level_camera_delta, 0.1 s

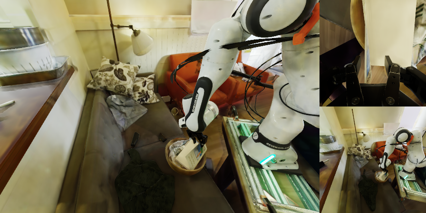R 253 656 453, 29 94 -19, -60 33 73, 48. Camera 900, 0 61 79, 100 0 0

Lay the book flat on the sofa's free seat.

R505508498502499502496
